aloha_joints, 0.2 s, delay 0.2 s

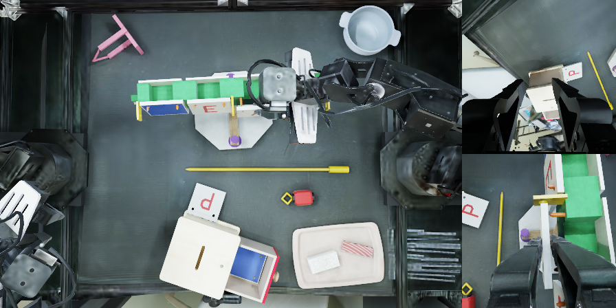R joints -25 -13 20 28 44 -39, 113 -53 260, -3 70 -72, 100 4 -1, 7. L joints -33 -39 23 0 91 -1, -97 307 295, -15 -21 -97, 84 -55 -1, 32. Camera 4 -9 862, 4 1 -100, 0 -100 -1
[-0.582, -0.684, 0.393, 0.005, 1.584, -0.022, 0.52, -0.442, -0.225, 0.347, 0.481, 0.768, -0.686, 0.11]

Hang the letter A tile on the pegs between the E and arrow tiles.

[-0.582, -0.681, 0.394, 0.004, 1.584, -0.023, 0.52, -0.442, -0.222, 0.331, 0.484, 0.773, -0.693, 0.00]
